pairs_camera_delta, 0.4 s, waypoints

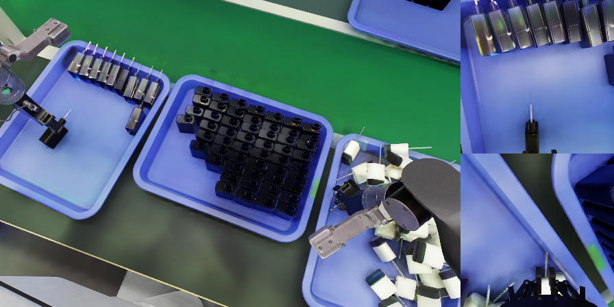R 247 111 750, -13 17 98, -57 -82 7, 10. L -401 -67 747, 0 34 94, 87 46 -16, 33. Camera 763, 0 -35 -94

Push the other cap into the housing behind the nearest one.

R: position x=+0 y=+0 z=+9 rotation rx=+0.1 ry=+0.1 rz=+0.0 grip=+1 | L: position x=+6 y=-4 z=-7 rotation rx=+2.4 ry=+1.0 rz=-0.4 grip=+1
